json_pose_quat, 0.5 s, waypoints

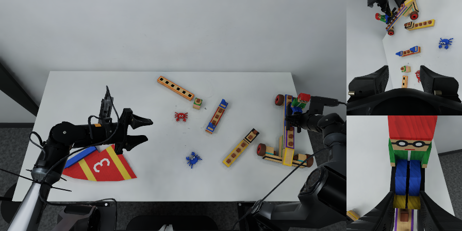R 346 -476 121, 51 -9 -86, -17 -99 1, 32. L 230 92 282, 29 -81 -52, -58 28 -77, 53. Camera -4 14 884, 42 -1 -91, 1 -100 1
{"right": {"position": [0.346, -0.476, 0.121], "rotation": [0.026, 0.960, -0.080, 0.266], "gripper": 0.032}, "left": {"position": [0.230, 0.092, 0.282], "rotation": [0.029, 0.343, -0.800, 0.491], "gripper": 0.053}}

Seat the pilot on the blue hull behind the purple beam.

{"right": {"position": [0.344, -0.473, 0.114], "rotation": [0.025, 0.960, -0.081, 0.267], "gripper": 0.015}, "left": {"rotation": [0.029, 0.343, -0.801, 0.490], "gripper": 0.052}}
